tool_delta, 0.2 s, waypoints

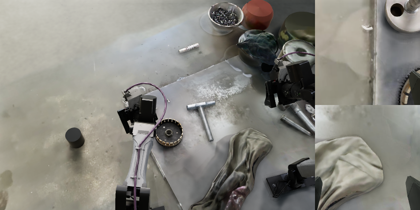R 467 956 597, -19 82 55, 95 2 30, 77. L -89 1029 553, -37 64 68, 88 0 48, 86. Camera 1219, 0 86 51, 100 0 0

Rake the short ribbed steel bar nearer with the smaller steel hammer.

R485478515496498505495 L496469511496495507501
